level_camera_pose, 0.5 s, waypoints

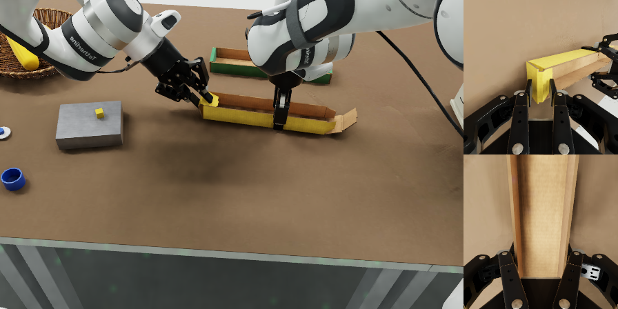R 136 711 745, 0 100 -1, -13 -1 -99, 54. L -35 684 766, 65 75 -10, 74 -66 -11, 28. Camera 721, 3 75 66, 100 -4 0
R534678436500600499487499401054 L491671441565575490574434489028

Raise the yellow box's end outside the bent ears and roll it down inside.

R533678436500600500488500401048 L495671442550586492585450486022
